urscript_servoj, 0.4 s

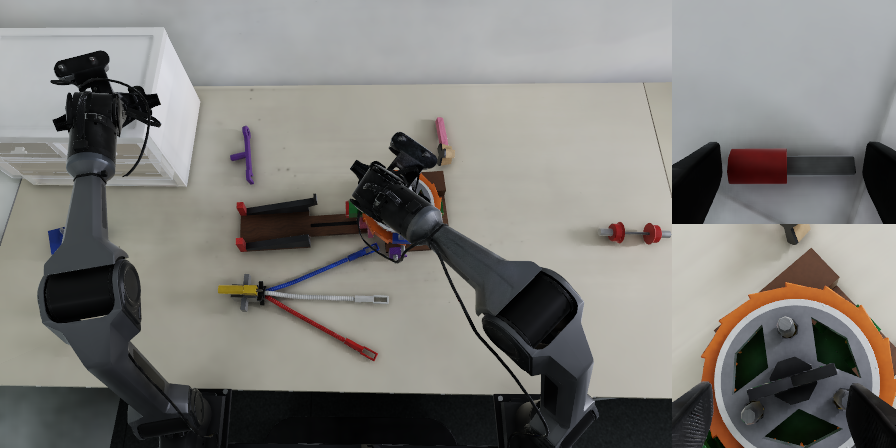R joints 44 114 -92 -29 65 93, 383 -66 156, 42 -20 -89, -61 -79 -10, 71. L joints 10 108 -99 17 47 -17, 499 440 254, 56 34 -75, 39 -91 -12, 75. Camera -11 4 989, 37 5 -93, 2 -100 -4
servoj([0.7643, 1.9926, -1.6112, -0.5051, 1.1265, 1.6146]) # right
rq_move(71) # right
servoj([0.1826, 1.8926, -1.7260, 0.3013, 0.8222, -0.2912]) # left
rq_move(62) # left

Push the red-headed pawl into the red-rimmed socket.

rq_move(70) # right
servoj([0.1862, 1.8949, -1.7184, 0.3022, 0.8095, -0.3026]) # left
rq_move(63) # left
